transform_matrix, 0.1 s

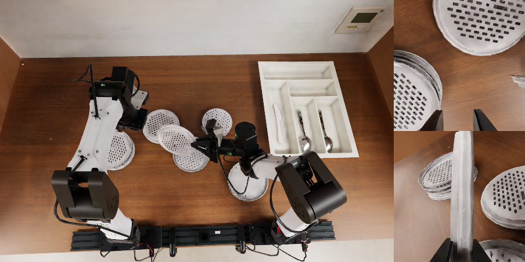R 297 29 125, 21 95 -25, 87 -30 -39, 12. L 353 223 169, 7 -5 -100, -26 -96 3, 22. Camera 35 45 931, 36 -3 -93, -3 -100 2
right matrix: 0.446 0.870 0.210 0.297 0.132 -0.296 0.946 0.029 0.885 -0.394 -0.247 0.125; gripper: 0.012
left matrix: 0.962 -0.263 0.067 0.353 -0.260 -0.964 -0.047 0.223 0.077 0.028 -0.997 0.169; gripper: 0.022

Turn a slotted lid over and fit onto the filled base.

right matrix: 0.867 0.491 0.085 0.298 0.069 -0.288 0.955 0.016 0.494 -0.822 -0.284 0.137; gripper: 0.000
left matrix: 0.990 -0.136 0.038 0.331 -0.134 -0.990 -0.037 0.199 0.043 0.032 -0.999 0.134; gripper: 0.000
